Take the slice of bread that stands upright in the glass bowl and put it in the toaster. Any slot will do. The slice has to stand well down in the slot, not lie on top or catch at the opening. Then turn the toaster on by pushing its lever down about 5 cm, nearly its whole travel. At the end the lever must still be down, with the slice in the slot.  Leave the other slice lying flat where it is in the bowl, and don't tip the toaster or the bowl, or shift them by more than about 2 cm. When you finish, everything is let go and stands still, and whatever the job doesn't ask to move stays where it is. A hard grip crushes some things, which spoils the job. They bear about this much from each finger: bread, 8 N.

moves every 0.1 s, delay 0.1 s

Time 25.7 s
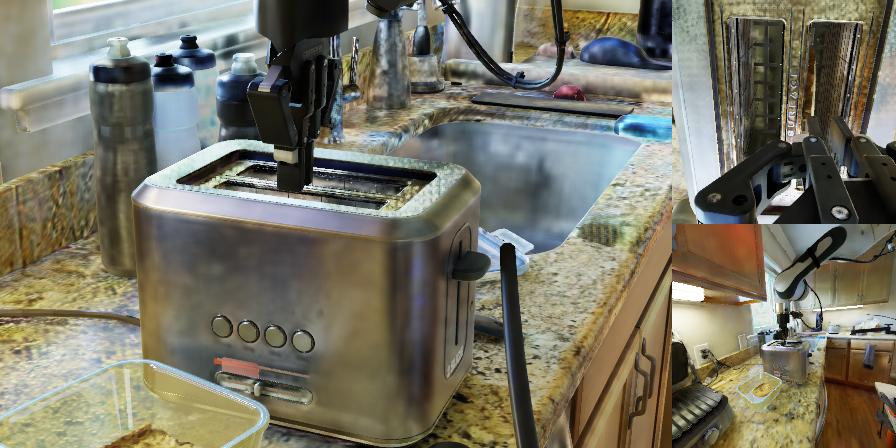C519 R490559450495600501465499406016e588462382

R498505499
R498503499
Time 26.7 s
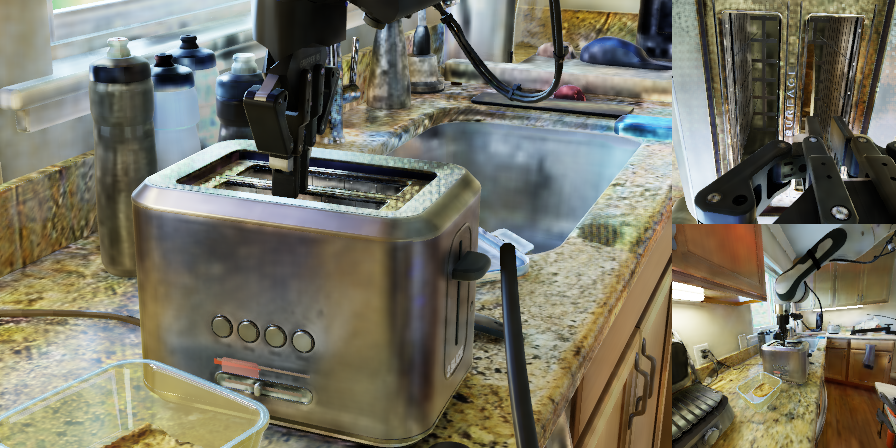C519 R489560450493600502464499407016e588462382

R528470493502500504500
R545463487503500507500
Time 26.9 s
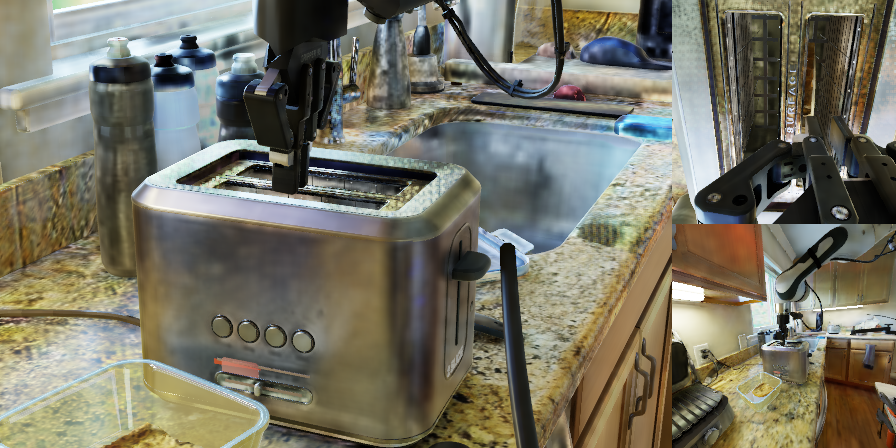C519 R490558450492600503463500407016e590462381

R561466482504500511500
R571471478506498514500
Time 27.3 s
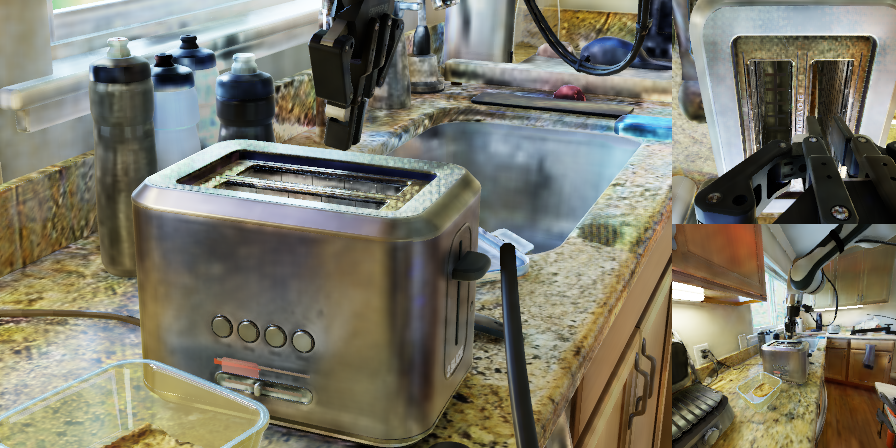C519 R502549448482598507461499408016e605457371

R576511474507497516500
R571524476507497515500
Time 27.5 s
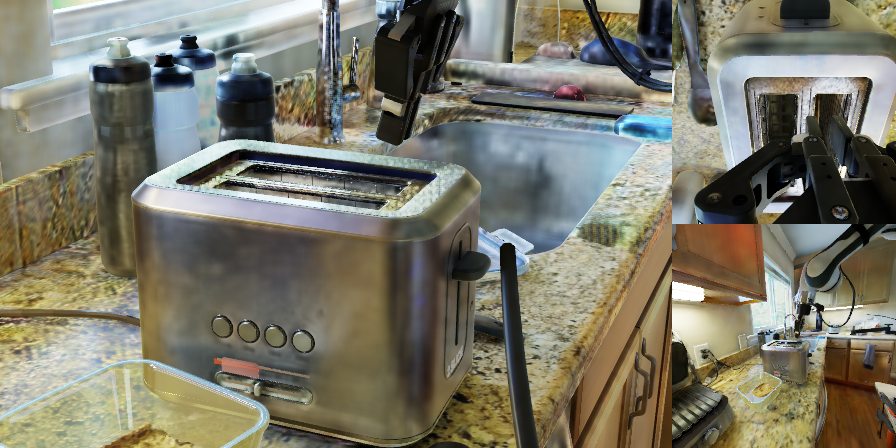C519 R513548446474596510461499408016e617456364

R553537481507497511500
R537545486506497508500
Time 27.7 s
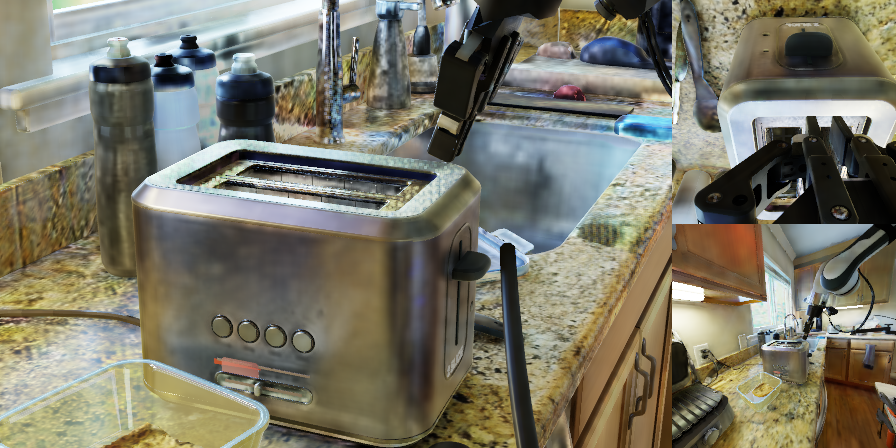C519 R522552443467594512460498408016e626457359

R519546492504496504500
R507544497503496502500
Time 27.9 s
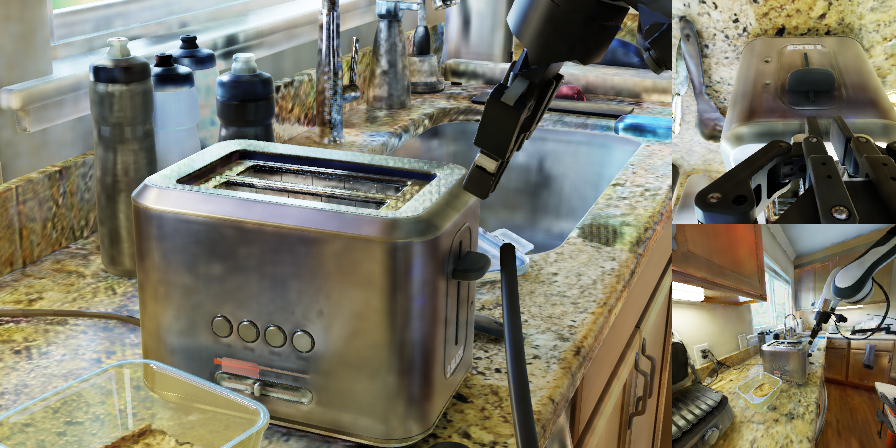C519 R527559441463592514460498408016e631458357

R500537501502496500500
R497532503502496499500
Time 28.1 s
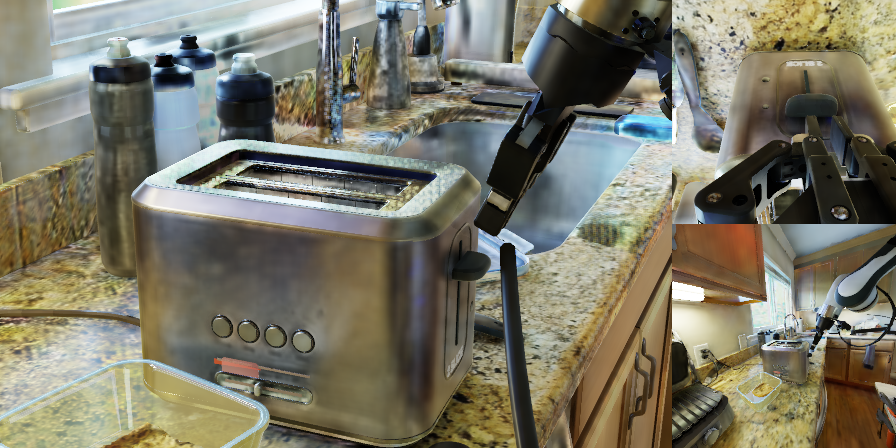C519 R529565440462591515460498408016e630457358

R497529505502496499500
R497527505502496499500
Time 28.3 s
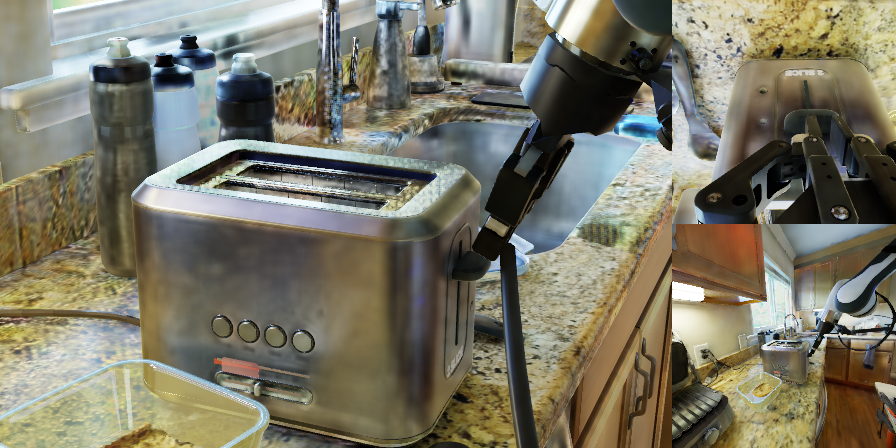C519 R528570440461591515460498408016e628457361

R498527505502497499500
R499527504502497499500
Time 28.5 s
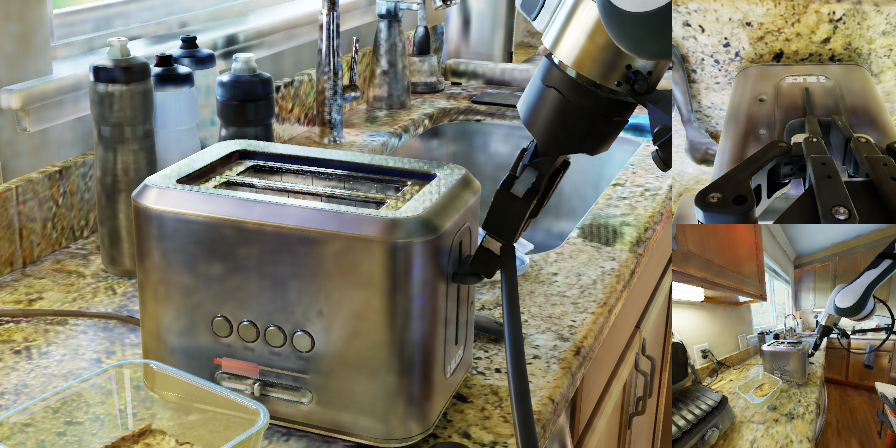C519 R528573440461591515460498408016e625457363

R499528504502496499500
R499529504502496498500
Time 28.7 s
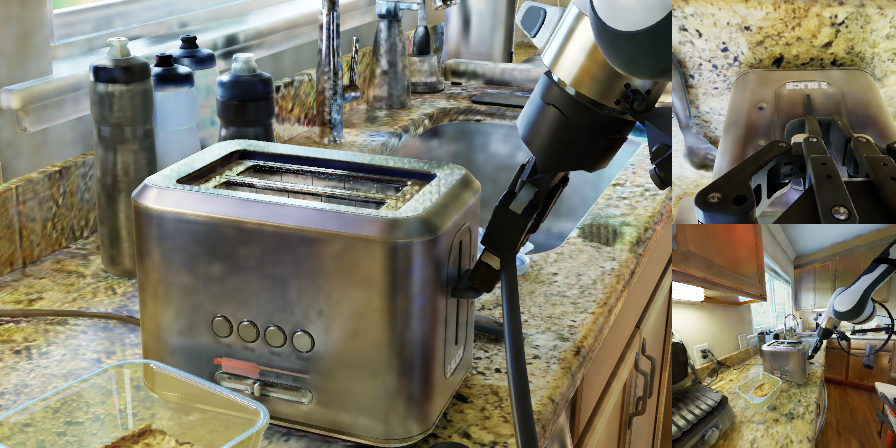C519 R528576440461591515460498408016e623456365

R499525504502496498500
R499521504502496498500
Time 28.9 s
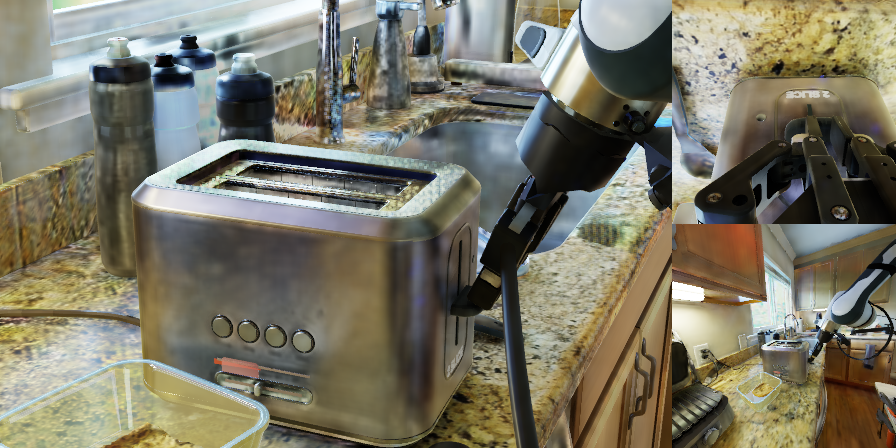C519 R528580440461591515460498408016e621456368

R499514504502496498500
R499507504502496498500
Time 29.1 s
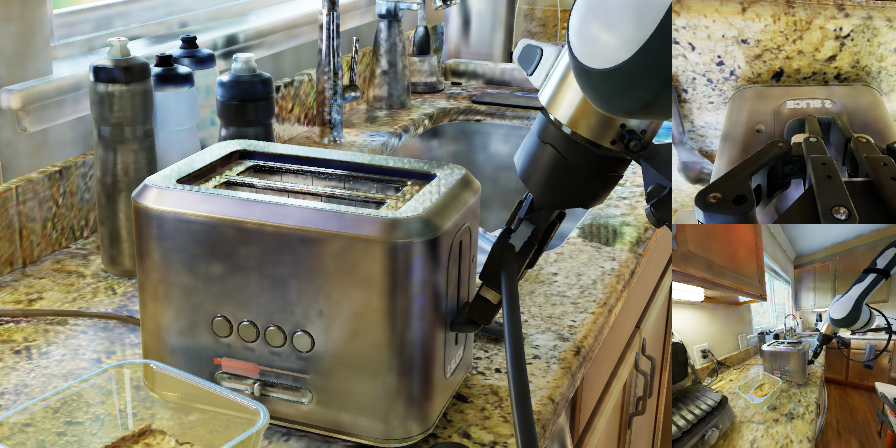C519 R528583440461591514460498408016e618456369

R502492503502496499500
R504480502502497499500
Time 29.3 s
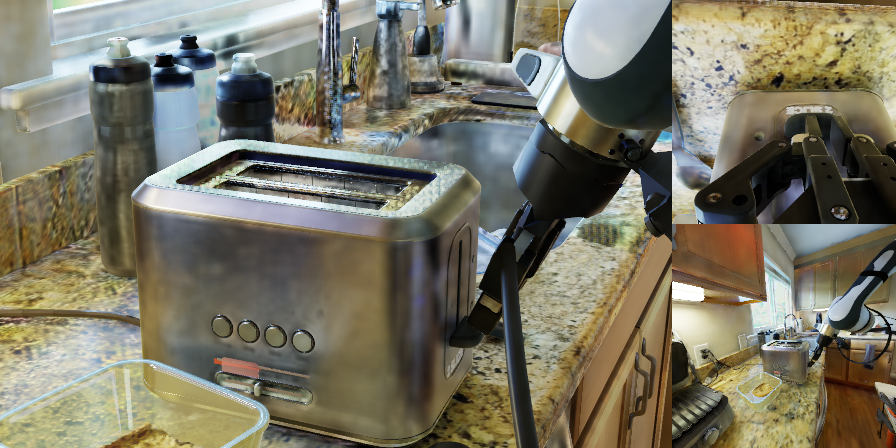C519 R528584440462591514460498408016e617456370

R511462500502497499540
R519447495501497499540
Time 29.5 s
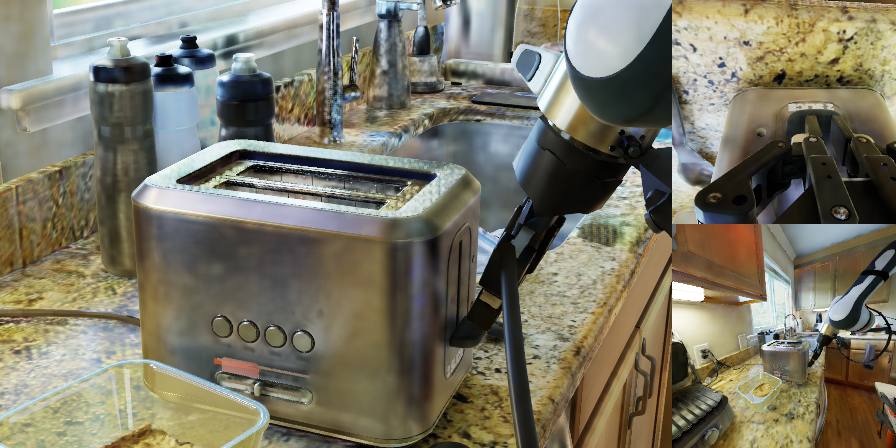C519 R528583441462591515461499408017e619456369

R526440490500497500540
R531439488501498500540
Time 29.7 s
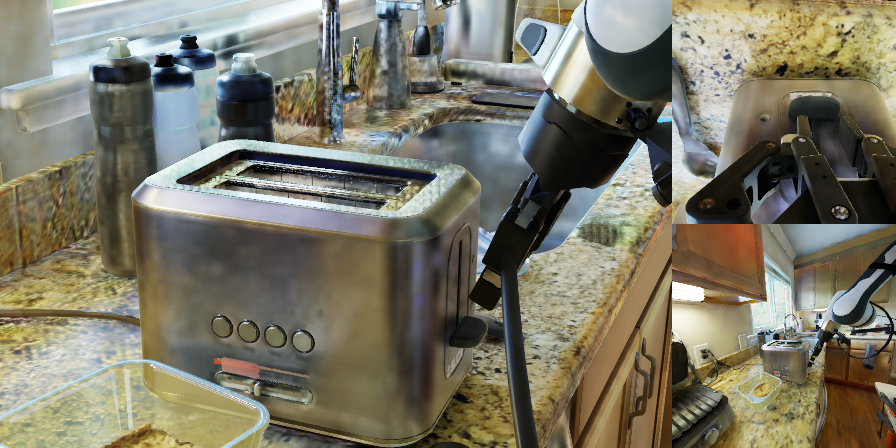C519 R530577440462591515461499408034e624456364

R530450487501498499540
R528464487501498498539
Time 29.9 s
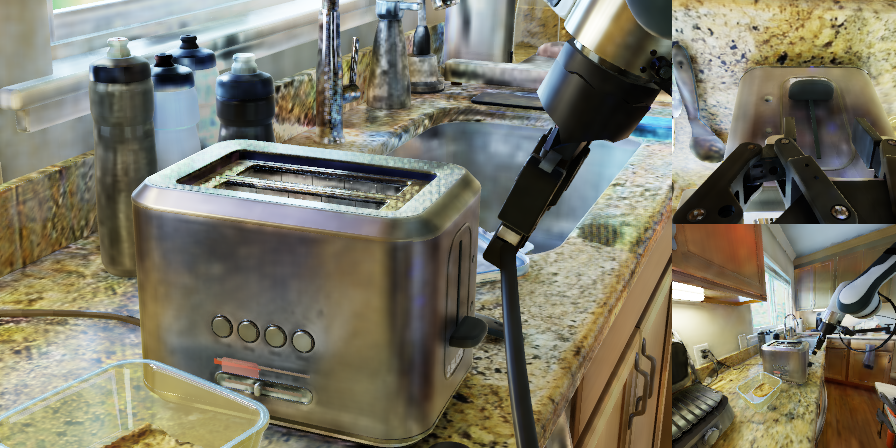C519 R532568440460590515462498408053e632458358

R521480489501498497529
R516491493501499496519
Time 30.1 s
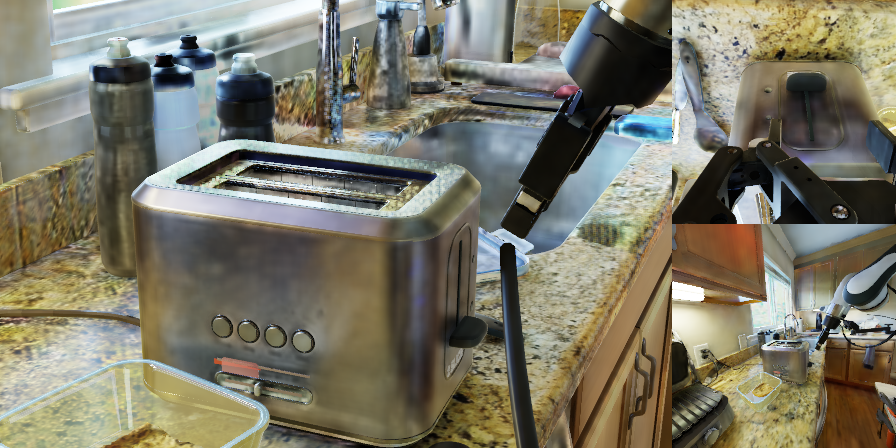C519 R535562438459590514462497407073e638460353

R512498496501499496510
R510500498501499495500
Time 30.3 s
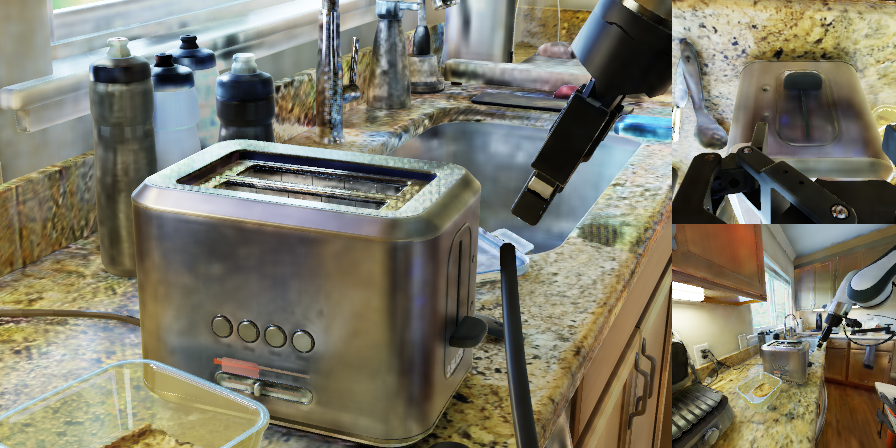C519 R536561437458590514462497407087e640461351

R510500499501499495500
R510500500501499495500
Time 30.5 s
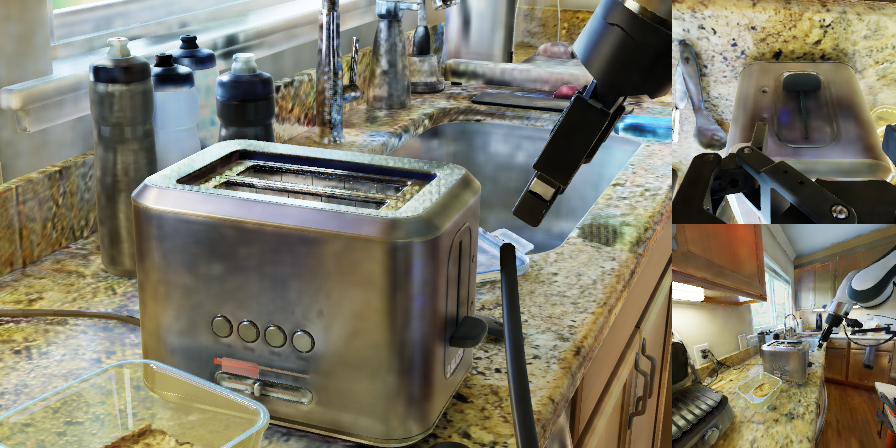C519 R536561437459590514462497407087e640461350

R508498500501499496500
R505497500
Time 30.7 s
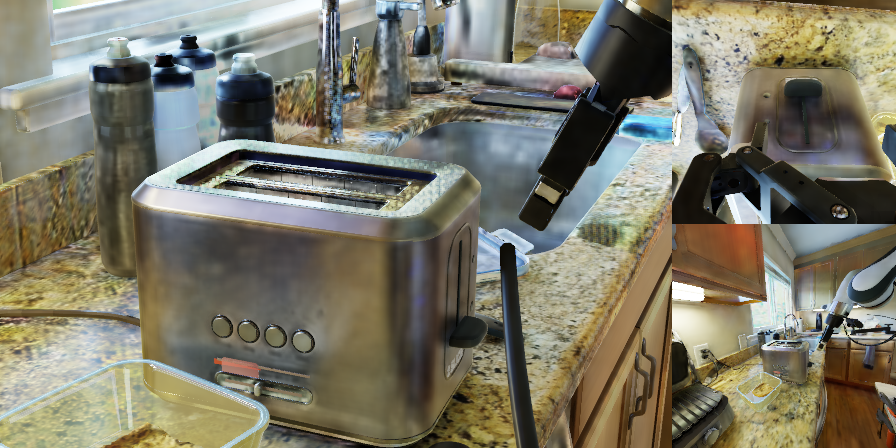C519 R538561437461591515463499407087e640461350

R502497500
hold
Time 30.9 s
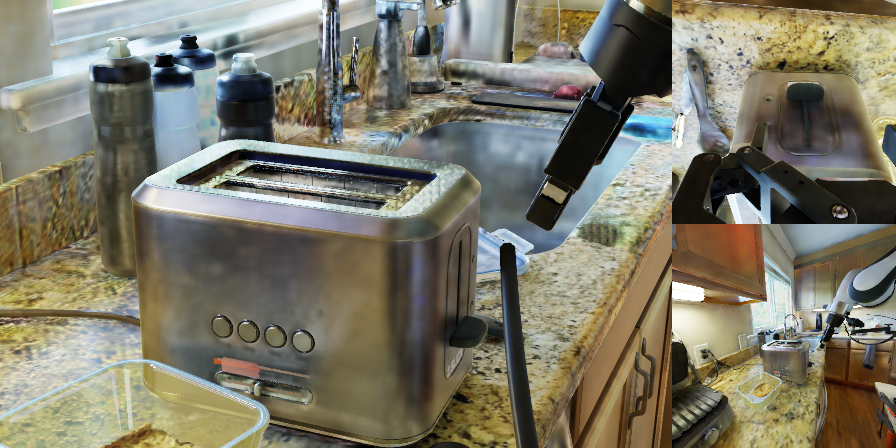C519 R539561437462591515463500407087e640461349

hold
hold
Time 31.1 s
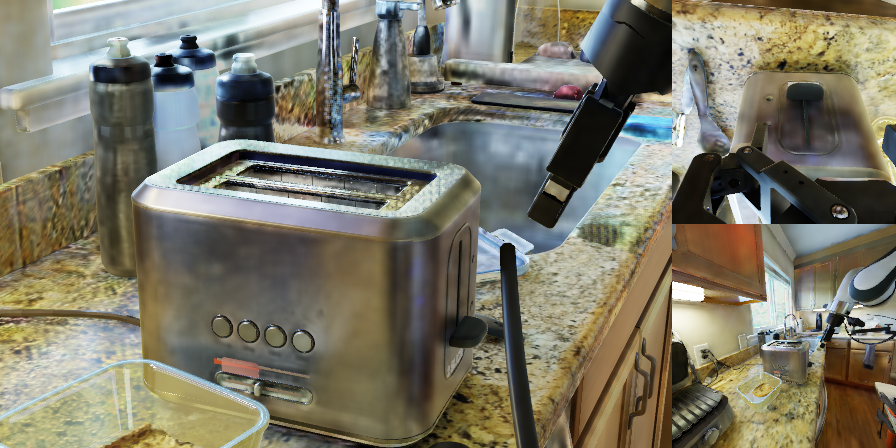C519 R539561437462591515463500407087e640461348

hold
hold
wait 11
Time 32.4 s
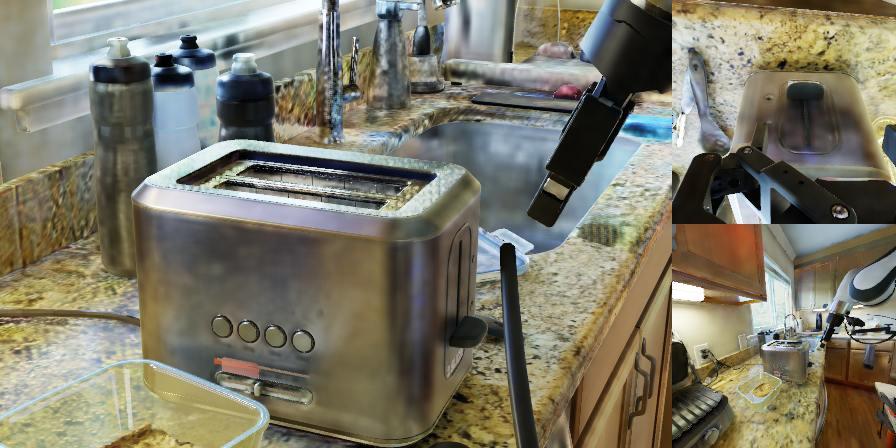C519 R539560437462591515463500407087e640461348

hold
hold
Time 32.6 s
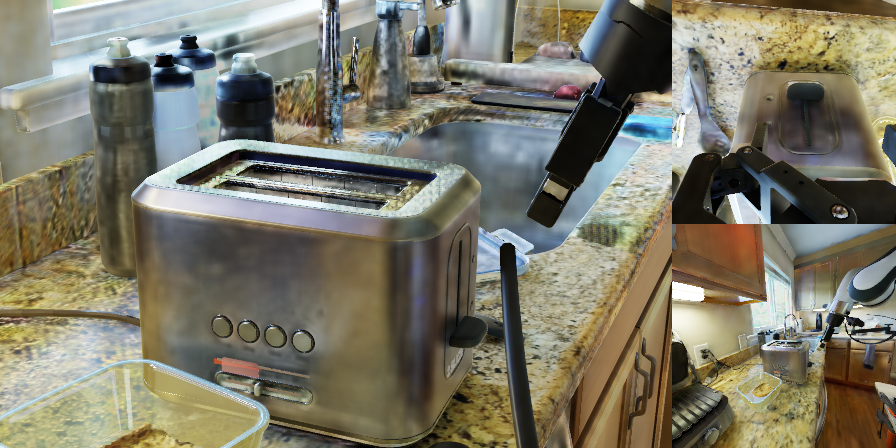C519 R539561437462591515463500407087e640461348

hold
hold
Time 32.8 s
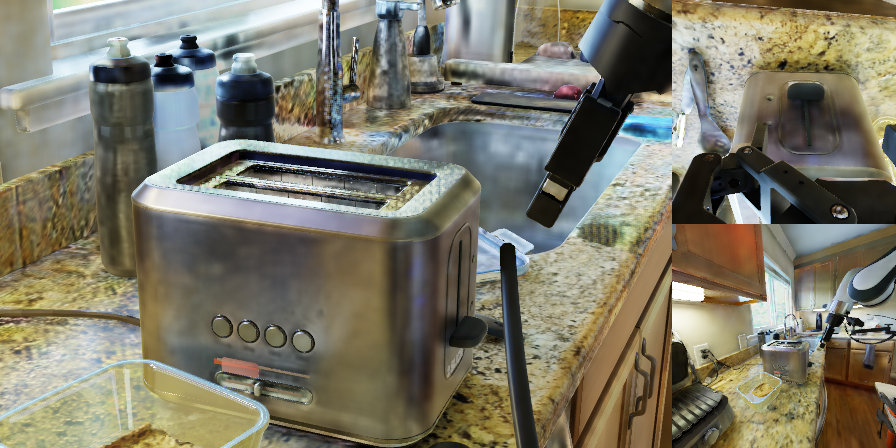C519 R539561437462591515463500407087e640461348

done
